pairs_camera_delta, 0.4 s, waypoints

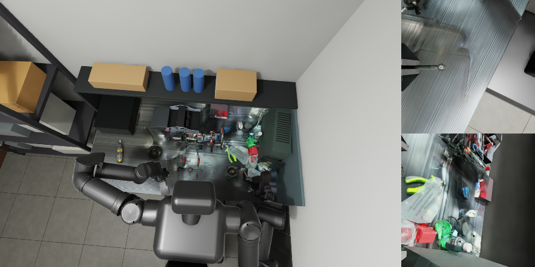R 304 210 1132, -17 -57 80, 98 -15 10, 107. L -235 277 1238, -1 33 94, -93 33 -13, 5. Camera 1357, 2 -32 -95

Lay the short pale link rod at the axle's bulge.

L: position x=+69 y=+19 z=+31 rotation rx=-0.3 ry=+5.5 rz=+16.6 grip=-5
